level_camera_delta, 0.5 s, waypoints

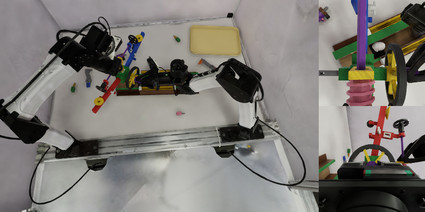R -103 704 392, -100 3 -7, -3 -100 3, 21. L -181 616 404, 25 89 38, 91 -8 -41, 35. Camera 885, -1 93 36, 100 2 0

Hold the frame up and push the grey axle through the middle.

R500495498502498502479 L480455511510505509501
